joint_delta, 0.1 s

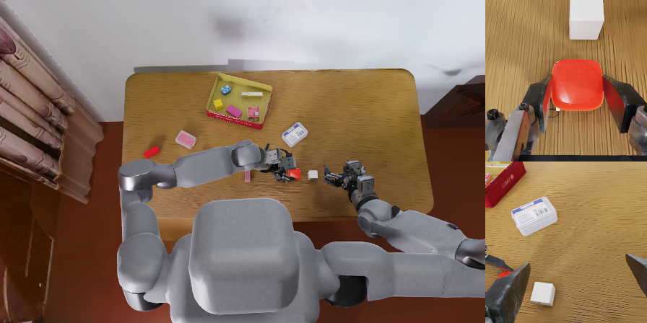R joints -34 -8 -52 128 77 12 24, 376 -333 153, 75 15 -65, 20 -98 0, 87. L joints 8 -76 62 -80 -36 28 22, 380 -204 20, 0 -65 -76, -100 0 0, 46. Camera -11 1 1405, 31 0 -95, -2 -100 0

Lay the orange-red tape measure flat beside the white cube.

R500500500500500500500501 L501499501500501502498484
